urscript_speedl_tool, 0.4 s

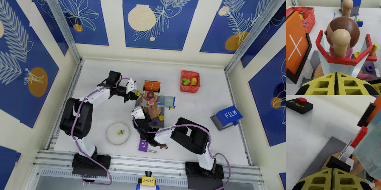R 5 875 428, -15 26 95, 91 -34 24, 0. L 5 784 475, 92 38 1, 1 -1 -100, 0. Camera 946, 2 85 52, 100 -2 0

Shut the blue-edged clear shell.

speedl(in_tool([-0.047, -0.017, -0.107, 0.08, -0.07, -0.04]), a=5) # right
rq_move(255) # right
speedl(in_tool([-0.005, 0.008, -0.031, -0.01, 0.00, 0.00]), a=5) # left
rq_move(255) # left
